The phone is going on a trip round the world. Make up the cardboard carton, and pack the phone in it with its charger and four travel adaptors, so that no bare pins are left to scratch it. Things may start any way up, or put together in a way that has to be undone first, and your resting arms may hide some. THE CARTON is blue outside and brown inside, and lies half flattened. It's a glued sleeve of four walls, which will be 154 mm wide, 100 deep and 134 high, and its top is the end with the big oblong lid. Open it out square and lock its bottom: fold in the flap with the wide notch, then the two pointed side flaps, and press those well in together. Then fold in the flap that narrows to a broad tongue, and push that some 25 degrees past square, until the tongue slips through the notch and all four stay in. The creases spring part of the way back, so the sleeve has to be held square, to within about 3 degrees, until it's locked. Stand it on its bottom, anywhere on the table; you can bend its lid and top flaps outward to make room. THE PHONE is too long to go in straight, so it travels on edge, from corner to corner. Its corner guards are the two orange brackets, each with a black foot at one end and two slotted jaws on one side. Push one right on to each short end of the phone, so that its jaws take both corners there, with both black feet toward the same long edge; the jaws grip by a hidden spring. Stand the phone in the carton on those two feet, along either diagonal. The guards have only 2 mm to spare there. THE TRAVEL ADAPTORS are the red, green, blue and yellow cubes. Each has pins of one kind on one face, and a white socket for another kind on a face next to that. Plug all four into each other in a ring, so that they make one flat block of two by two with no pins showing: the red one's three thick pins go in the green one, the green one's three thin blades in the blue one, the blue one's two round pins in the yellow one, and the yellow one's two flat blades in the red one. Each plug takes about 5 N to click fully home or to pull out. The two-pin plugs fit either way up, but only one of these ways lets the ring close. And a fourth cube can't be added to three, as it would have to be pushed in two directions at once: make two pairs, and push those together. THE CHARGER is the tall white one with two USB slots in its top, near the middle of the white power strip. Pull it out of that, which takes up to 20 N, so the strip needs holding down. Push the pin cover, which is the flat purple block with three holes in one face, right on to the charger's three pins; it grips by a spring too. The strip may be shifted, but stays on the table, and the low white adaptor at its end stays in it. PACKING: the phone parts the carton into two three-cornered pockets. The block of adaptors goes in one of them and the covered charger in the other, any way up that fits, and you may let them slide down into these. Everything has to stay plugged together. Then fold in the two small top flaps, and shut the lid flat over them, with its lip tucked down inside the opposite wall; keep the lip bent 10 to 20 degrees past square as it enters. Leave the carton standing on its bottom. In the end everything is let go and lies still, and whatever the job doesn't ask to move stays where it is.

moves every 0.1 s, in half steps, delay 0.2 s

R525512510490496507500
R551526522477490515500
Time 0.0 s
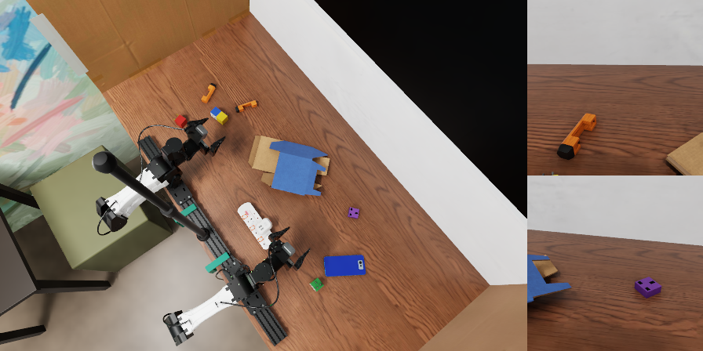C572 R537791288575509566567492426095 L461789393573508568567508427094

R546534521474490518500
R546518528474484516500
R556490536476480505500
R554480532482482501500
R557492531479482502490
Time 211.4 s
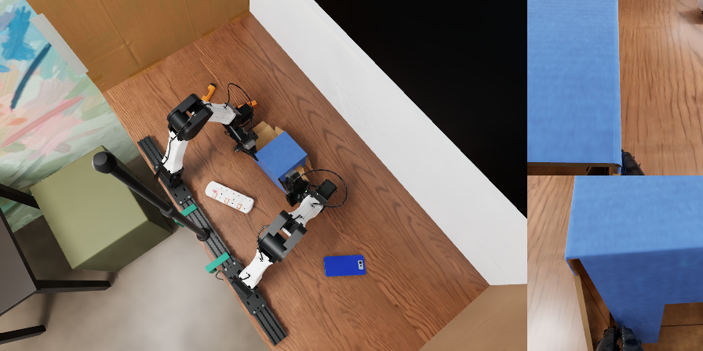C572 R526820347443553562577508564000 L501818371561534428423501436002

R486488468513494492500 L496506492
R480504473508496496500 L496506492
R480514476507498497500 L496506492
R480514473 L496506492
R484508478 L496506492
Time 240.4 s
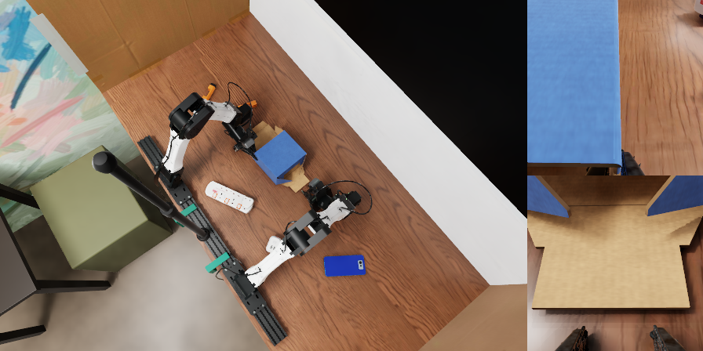C572 R551834345443551565576501565030 L501818372561530427423502436002

L500496503490496493498
L500496503491496496498
L500496503491496496498
L500496503491496496498
L500496503491496496498
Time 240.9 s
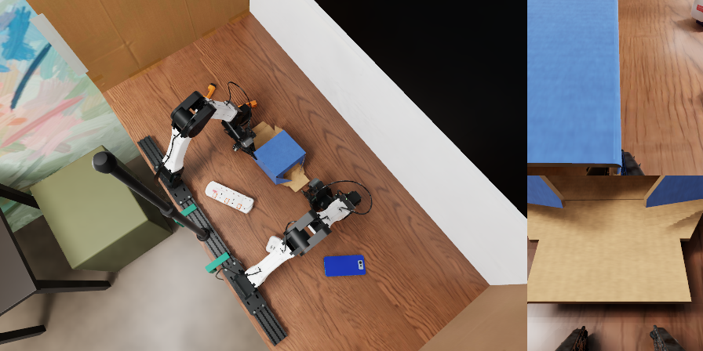C572 R551834345443551565576501565030 L500818373561528426423502437002

L502496501492496497498
L502496501492496497498
L500496500492496497498
L499494502489498495498
L498490503486498495498
L498490506487498493498
L501490506492498494498
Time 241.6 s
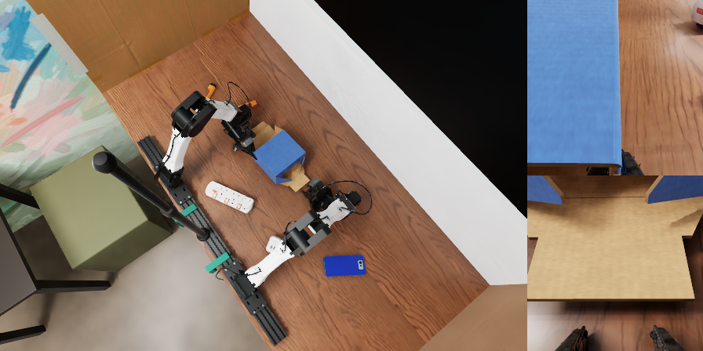C572 R551834345443551565576501565030 L500818373562526426423502436002

L502490504495498494498
L504490505496496495498
R495500504 L504490505496496495498
R491500509 L504490505495496496498
R487498511 L502490504495496496498
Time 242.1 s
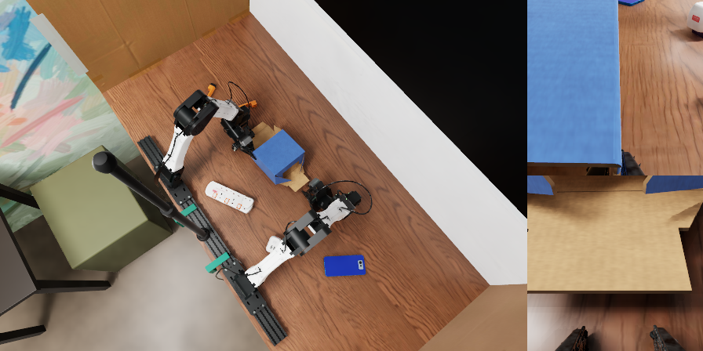C572 R551834345443551565576501565030 L499818373562523425423501437002

R485500511 L504492505
R487500508495500496500 L502492504
R488500506494500495500 L502492504
R487500508490500493500 L502494504
R490500507491500491500 L503494502
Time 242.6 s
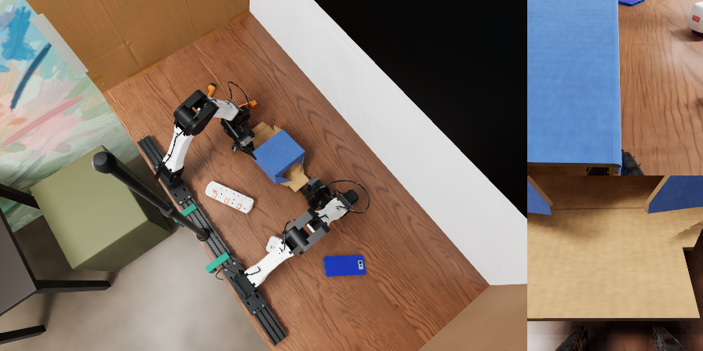C572 R548834348442546567576501565030 L499818373562523425423501437002

R491500506490500490500 L503494502
R494500501490500490500 L503494500
R500500497490500490500 L503494500
R501500496490500490500 L503494500
R502500497490500490500 L501494498
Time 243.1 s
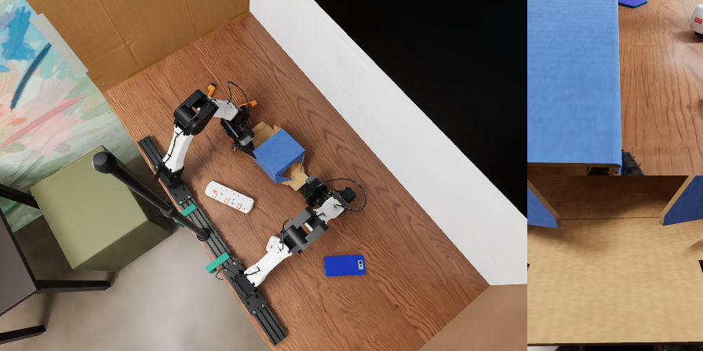C572 R546834349442546567576501565030 L500818373563522425423501436002

R502500497490500490500 L501494498
R502500497490500490500 L501494498
R502500497491500491500 L501496498
R502500497495500494500 L501496498
R502500497 L501496498
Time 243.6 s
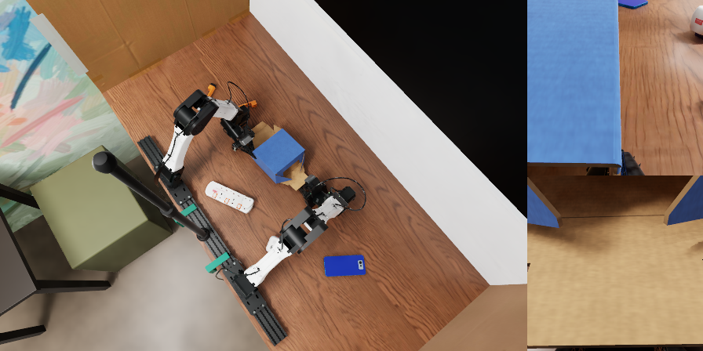C572 R546834349443548566576501565030 L500817373563521425424500436002

R504500498 L501496498
hold
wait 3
L502500497503502502498
L505502494508502506498
L506502492511502508498
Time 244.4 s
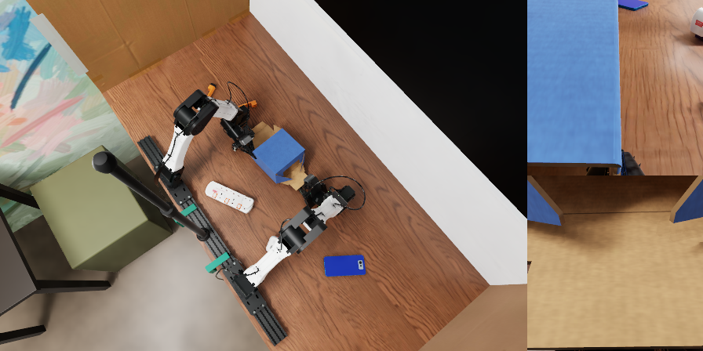C572 R546834349443551565576501565030 L500817373563521425424500435002

L504504491513502512498
R500494503 L505504489514502515498
R498492506 L505504489514502515498
R496484509 L504506491514502515498
R492476514 L501506491512502514498
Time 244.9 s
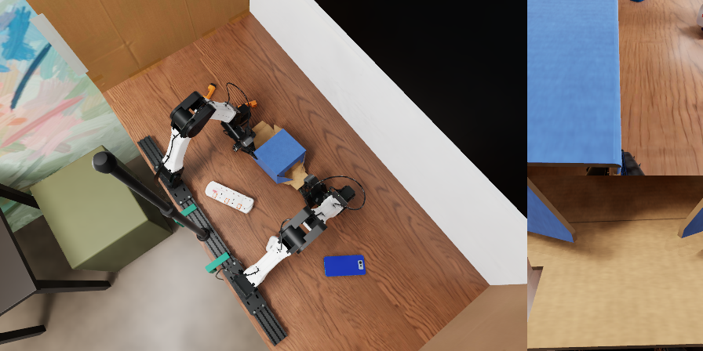C572 R546834349443551565576501565030 L501818373564526427425501434002

R488470516 L500504493509502511498
R487464518 L499504494507502507498
R486460519 L500504497506502505498
R486456522509500501500 L500504497506502505498
R485452524510500503500 L500504497508502503498
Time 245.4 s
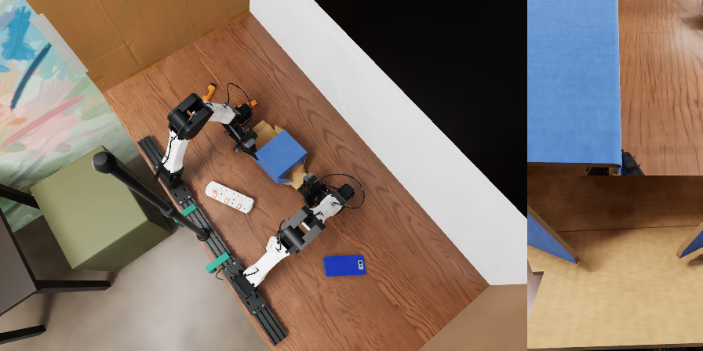C572 R545834349445554563576502565030 L501818372562531428424500435002

R484446525512498504500 L500504497508502503498
R485448524512498504500 L500504497
R489452522514498505500 L498502499
R488448523515498506500
R488448523515498506500
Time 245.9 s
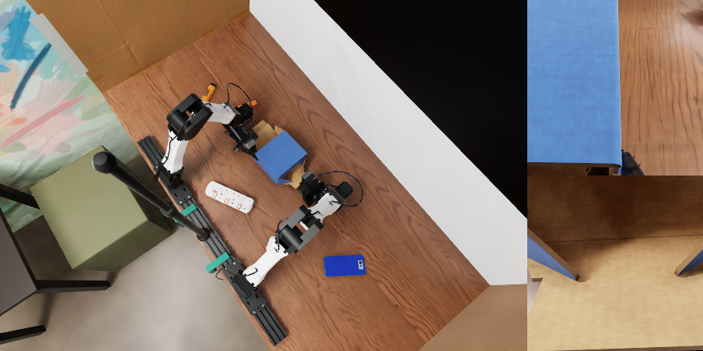C572 R544833350446557562576503564030 L501818372561533429424500435002

R488448523515498506500
R488446523517498507500
R488446523518498506500
R486448522517498507500
R486452522517496507500 L500504500
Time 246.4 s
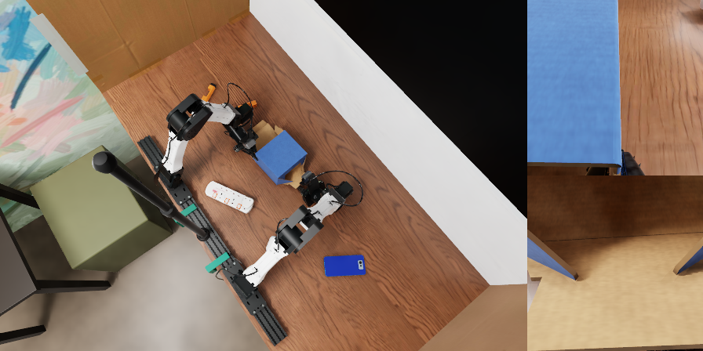C572 R545833350447558561577503564030 L501818372561534429424500435002

R485460521516496509500 L498508499
R483466520516496509500 L498510499
R484466518515496511500 L500510497
R484468518513496509500 L500510497
R484470518513496509500 L498510496
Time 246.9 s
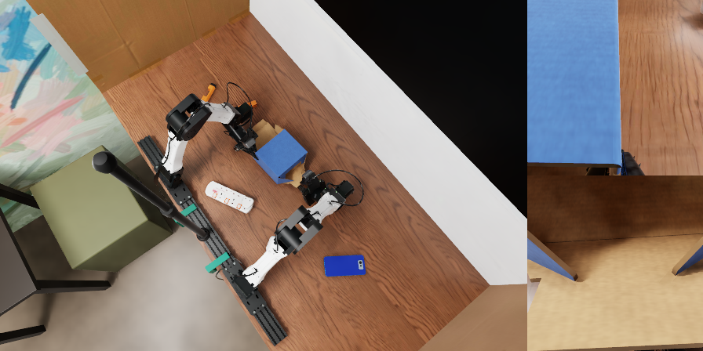C572 R545831351448558562577501564030 L502817372562532429424501435002

R484470518513496509500 L498510496
R485470517513496509500 L498510496
R485470517513496509500 L498510496
R484470518514496508500 L498510496
R487470518514496508500 L500510497
R484472515513496509500 L500510497
R484472515513496509500 L500510497
R484472515513496509500 L500510497
R484472515513496509500 L500510497
R484474515513496509500 L500510497
R484474515513496509500 L500510497
R484474515513496509500 L500510497
R484474515513496509500 L500510497
R484474515513496509500 L500510497
R484474515513496509500 L500510497
R493486507513498509500 L500510497
R501500498513498509500 L500510497
R504506495511498508500 L500510497
R506514492510498510500 L500510497
R506518492509498509500 L500512497
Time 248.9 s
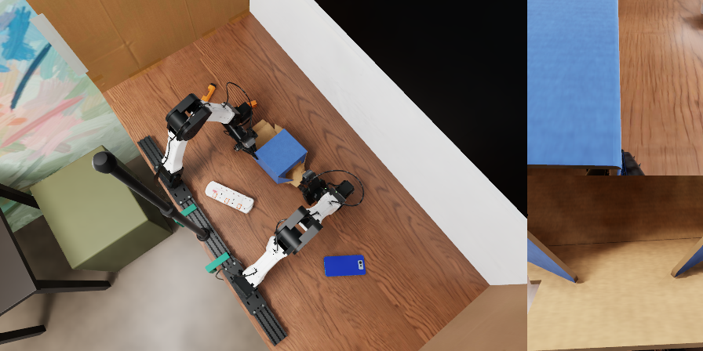C572 R545830351447556563577500564030 L501817372563532429425501434002

R506518492506500509500 L500512497
R517524480504500508500 L500510497
R528528468501500508500 L500510497
R537520460503500507506 L498510499
R544516460505502504506 L498508503
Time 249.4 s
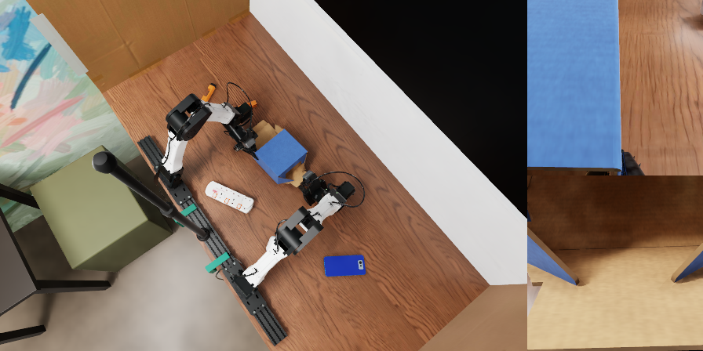C572 R545829350446554564576499565030 L502817372562532428424502435002

R536508467503500502520 L499504504
R529500474502500501517
R521500481497500498532
R516498485494502495524
R518504486493502493511
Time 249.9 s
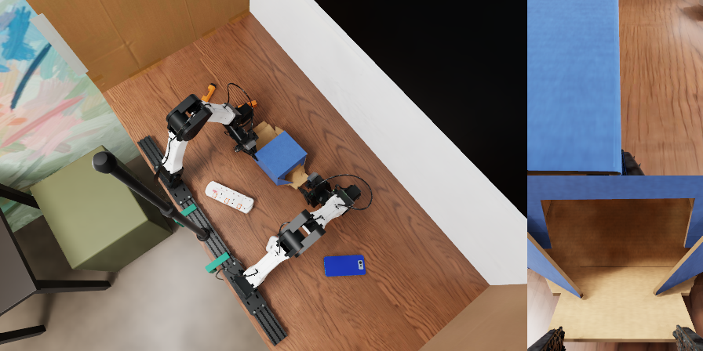C572 R547822348443549566575500566052 L501818371561535429423502436002

R522510484493502493500
R521524481491504496500
R521534481490504497500
R520536480488504496500
R522536479489502495500
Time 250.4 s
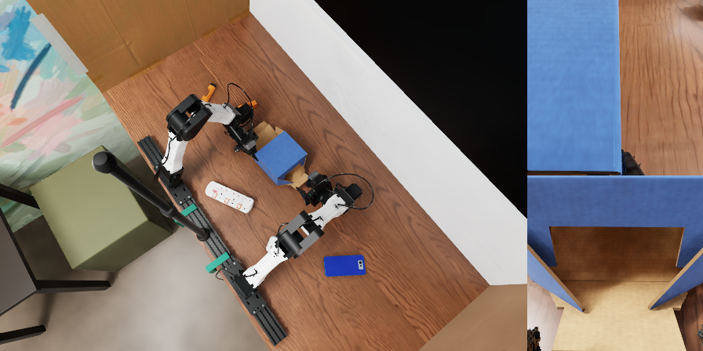C572 R547817348443547567575498566075 L501818371561535429423502436002

R519536481488502496500
R516532485491502496500
R513532485494502498500
R508528489
R502524494
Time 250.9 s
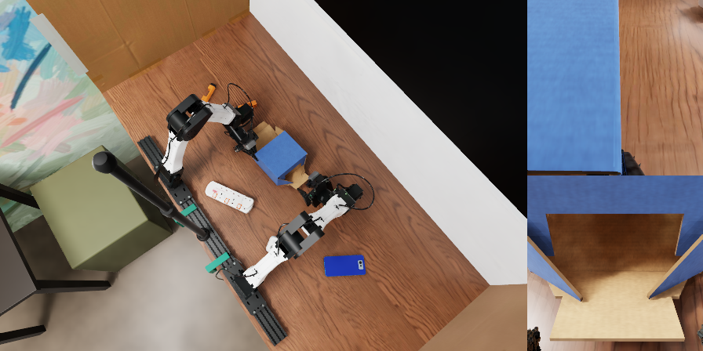C572 R548818347444550566575498566075 L501818371561535428423502436002

R500518497
R497508500
hold
hold
hold
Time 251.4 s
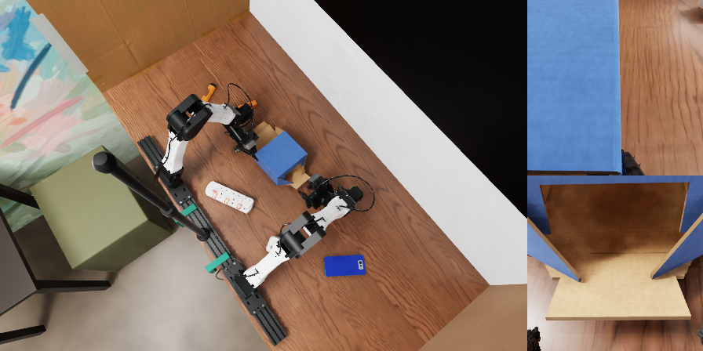C572 R549822346444552565576500565075 L501818371561534428423501436002

R484502515
R472504532498500499500
R457508538
R444506543492502504500
R444502543492502504500
R434498551494500505500
R422492560495496506500
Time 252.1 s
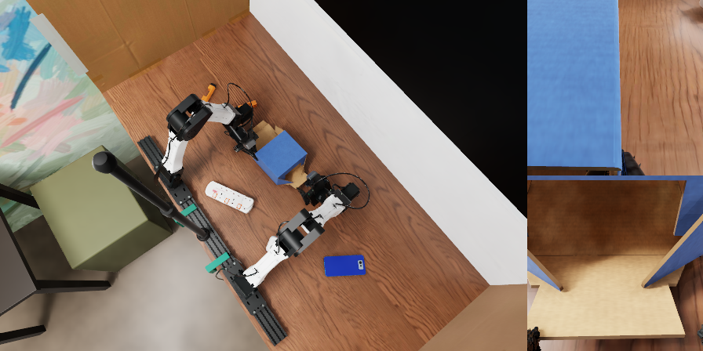C572 R549826350448553567577496564075 L501818372561534429424501435002

R408492562495492511500 L501500491
R396494565495490514500 L503500485
R383496569497488515500 L504500478501508498498
R379496565498486516500 L506500475501510498498
R372494560496482519500 L509500467501512498498
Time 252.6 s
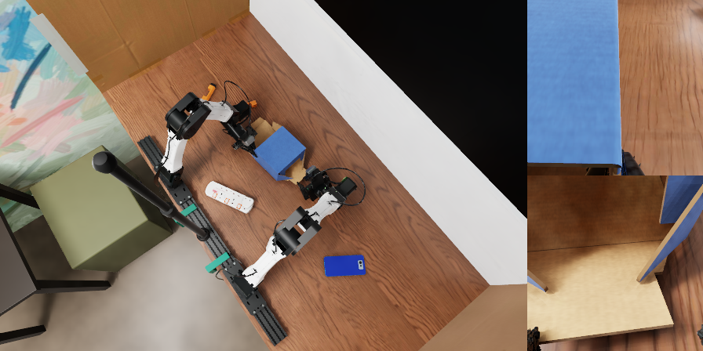C572 R550827356455557569581493558075 L500818376564534432427500431002

R388490545496482519500 L507500470502510497498
R449490512497494515500 L502498494
R472490504502498511500 L501498496
R472490504500496510500 L500498497
R470490503500496510500 L500498497
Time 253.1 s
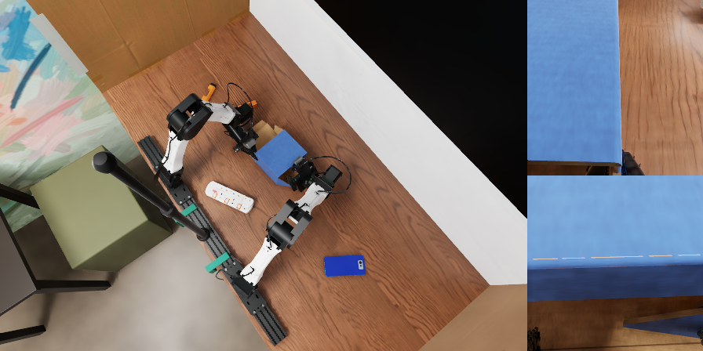C572 R537827365449556565577496563075 L501818372561534429425498434002

R470490503501496508500
R472490504501496508500 L500498497
R475490504503496507500 L500498497
R503482482
R529476460
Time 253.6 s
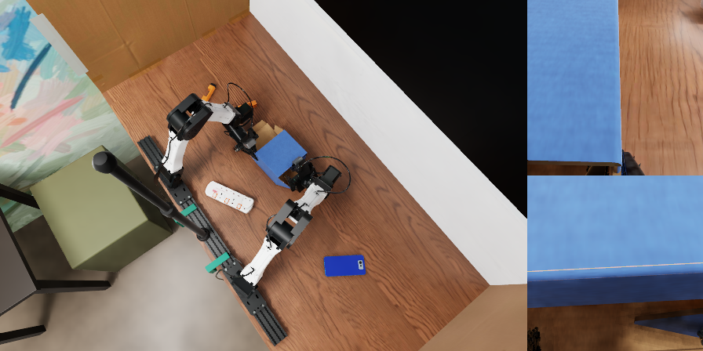C572 R535828364447555565577500563075 L501818372561534429425498434002

R556470444505500496500
R571466453511502488500
R588466453513504482481
R592464448512502479481 L496498502
R597466442512500479491 L496498502
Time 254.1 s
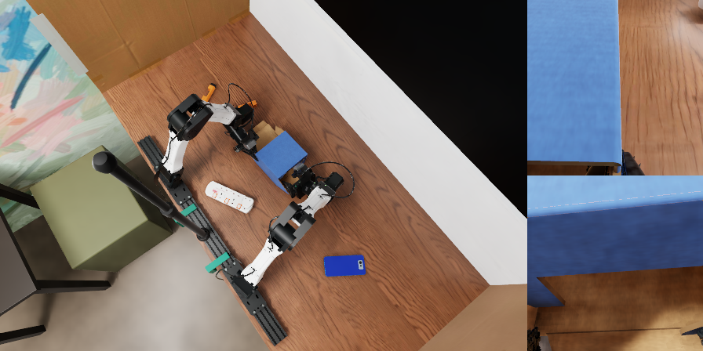C572 R535827356441552562576510565071 L502818371561534428424499435002

R584476455512500477500 L496498502
R582508458512500477473
R572540451506500482473 L496498502
R563544457502500487487 L498498503
R541554481501502488500 L498498503
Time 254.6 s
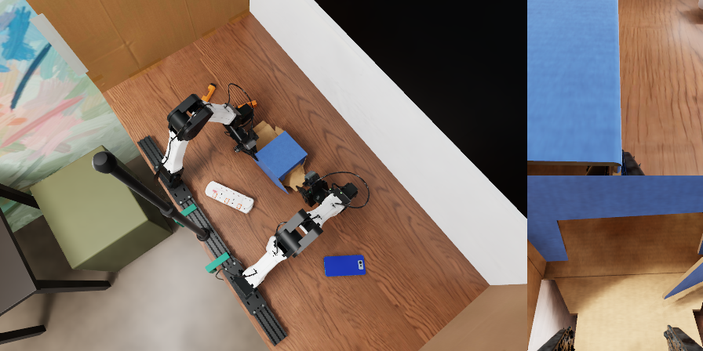C572 R545822347443551564576504565037 L502818371561534428424500435002

R516552509501500488500 L498498503
R496538526499502492500
R474532528493502500500
R479524519489504502500
R491502513490506500500
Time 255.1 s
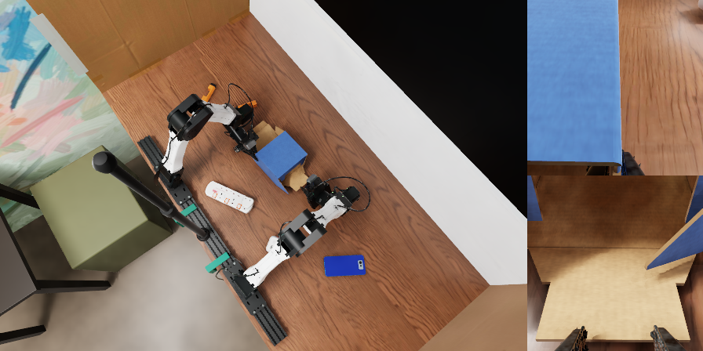C572 R548827348445551566575496566030 L502818371561534428424500435002

R501484513491508499500
R503472517494508495500
R502460521497506493500
R511462513500506490500
R521470505500508490500
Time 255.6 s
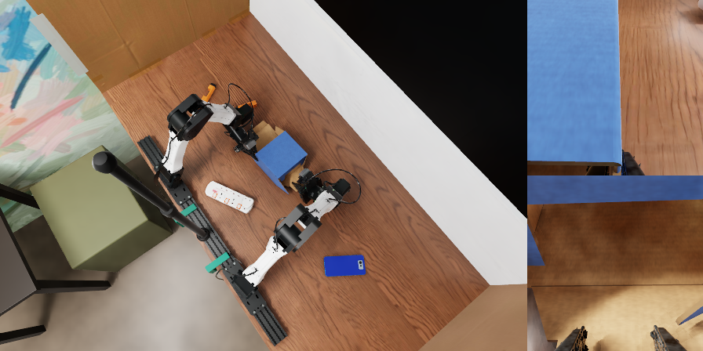C572 R540829354441551563574503567030 L502818371561534428424500435002

R527482497498508489500
R526486494498506489500
R526486494498506489500
R528486496499506487500
R525488496500506490500
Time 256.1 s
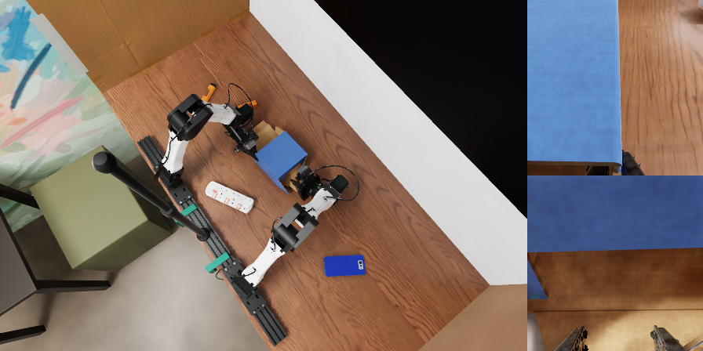C572 R538826355441551563575503566030 L502818371561534428424500435002

R518494496499504492500
R515502493
R512506494
R508504496
R504502498
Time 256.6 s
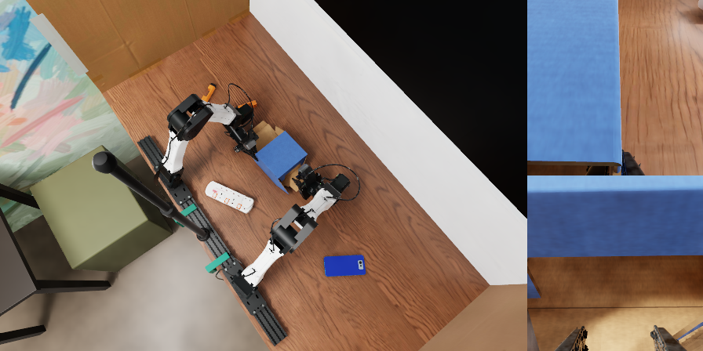C572 R540824356445553564575500566030 L502818371561534428424500435002

hold
hold
R515486483500500503476
R528472468502500504476
R514466453504498501484
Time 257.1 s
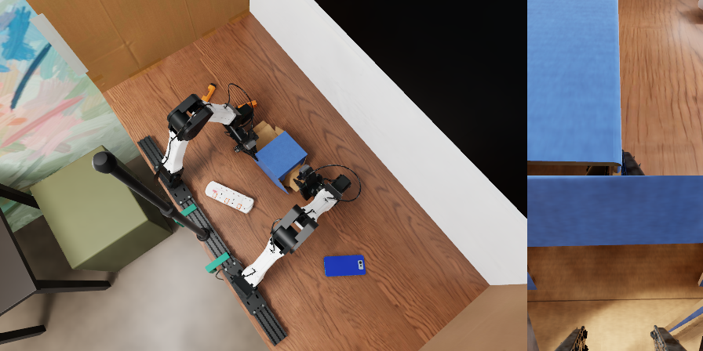C572 R541825355445554564576501565023 L502818371561534428424500435002

R494462454512496494500
R455468450511494495500
R436474449510494497500
R455484467508496499500
R451494472507496500500
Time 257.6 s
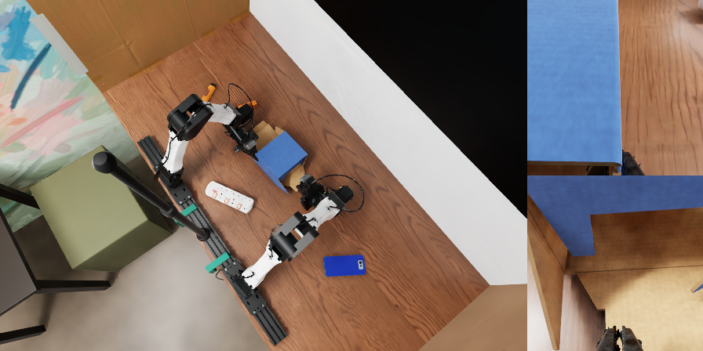C572 R539821343445554563577504564000 L502818371561534428424500435002

R441504472506496502500
R443504476
R450510491
R452522502
R450532511
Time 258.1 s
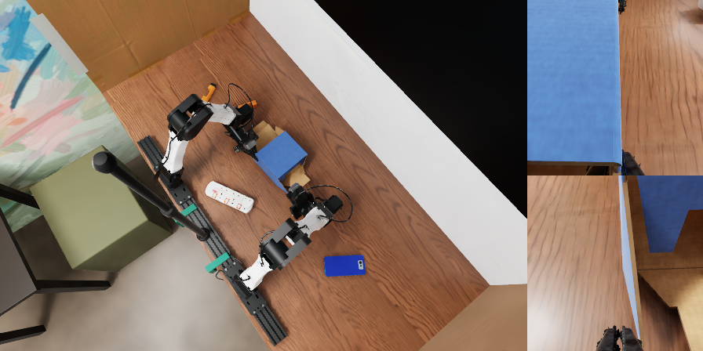C572 R530821335445554564577502564000 L502818371561534428424500435002

R457536515499498509500
R472524514497498508500
R478516506496500509500
R495514514497500508500
R509512521497498508500
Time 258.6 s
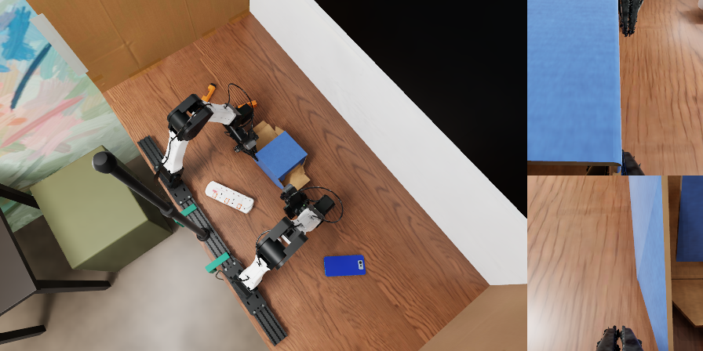C572 R525826337447553566576497564000 L502818371561534428424500435002

R517510535498496506500
R523510544498496506500
R518514547498496506500
R514516549498496506500
R505516551498496506500
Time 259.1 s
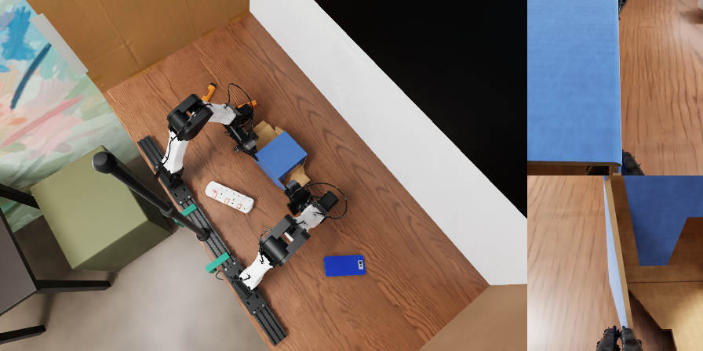C572 R530825341447553566577498564000 L502818371561534428424500435002

R498514550498496506500
R491516536497498508500
R490516525497498508500
R499518514496498505500
R510516510
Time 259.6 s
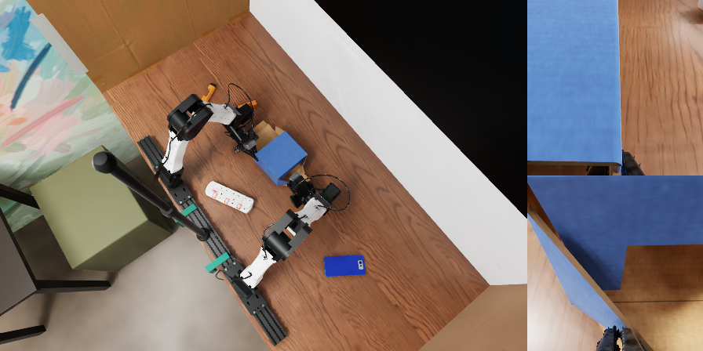C572 R532825348446553566577498564000 L502818371561534428424500435002

R516516505498498503514
R519518501499496504505
R535518496499498504531
R549514494500498503529
R550512502503496500539
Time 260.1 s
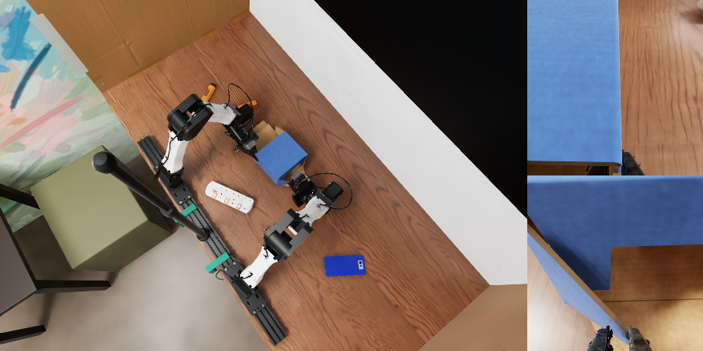C572 R534825348446553565577500564012 L502818371561534428424500435002

R545512510506496499523
R530518520506494499523
R520522524503494502513
R508524530502494504512
R498524533502496504507
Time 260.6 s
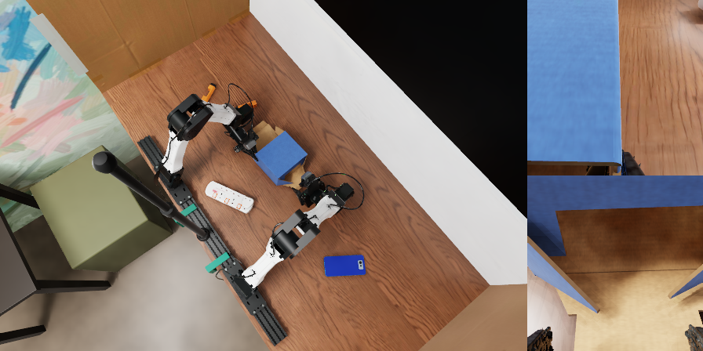C572 R543824348446554565577499564066 L502818371561534428424500435002

R481522536501496506500
R468522544500496507500
R458522548499496509500
R453524548496498509500
R452526542495500511500
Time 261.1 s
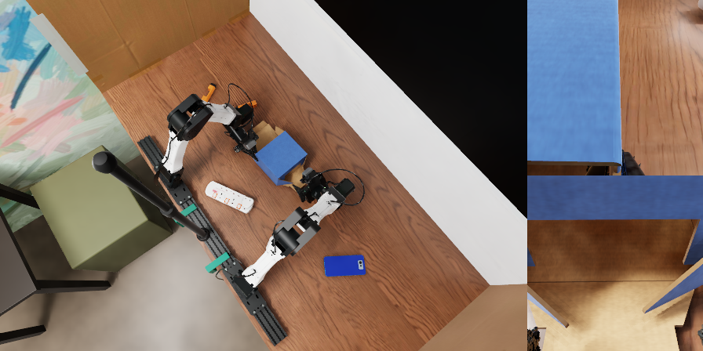C572 R544824354447553566576496565076 L502818371561534428424500435002

R450530535491500513500
R452528529491500513500
R450526531492498511500
R452524522493496510500
R457522515493494510500
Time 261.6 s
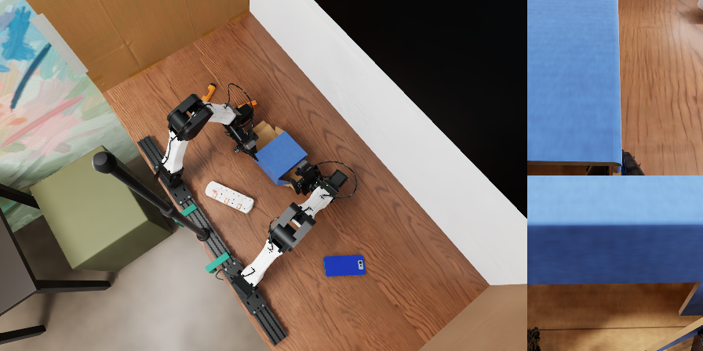C572 R540825361448553567577495563076 L502818371561534428424500435002

R460520511496494509500
R460520511496492509500
R466520505497492508500
R473520500497492508500
R476518495497492508500
